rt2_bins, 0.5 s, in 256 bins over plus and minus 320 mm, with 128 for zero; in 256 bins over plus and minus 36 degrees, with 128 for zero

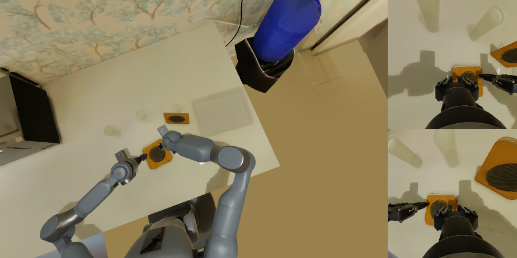R 476 -51 25, 5 27 -96, 33 -91 -24, 20. L 436 77 23, 21 -20 -96, 26 -93 25, 18. Camera 371 -217 1273, 12 -3 -99, -24 -97 0

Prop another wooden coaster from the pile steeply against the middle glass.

0 128 128 136 128 128 128 209 128 128 136 128 128 128 212
